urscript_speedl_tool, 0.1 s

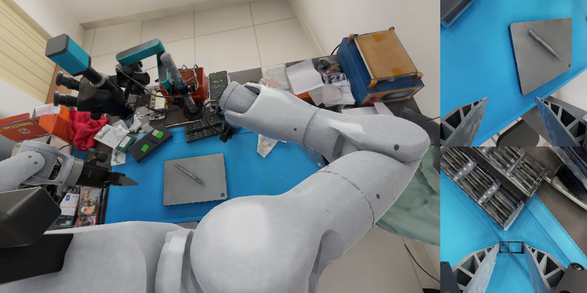R -76 697 338, -20 97 14, 56 0 83, 29. L -406 613 129, 53 85 -7, 84 -53 -12, 59. Camera 709, -16 91 37, 99 17 0

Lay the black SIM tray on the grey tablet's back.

speedl(in_tool([0.010, 0.001, -0.022, -0.01, 0.02, -0.02]), a=5) # right
rq_move(182) # right
speedl(in_tool([0.000, 0.000, 0.000, 0.00, 0.00, 0.00]), a=5) # left
rq_move(71) # left
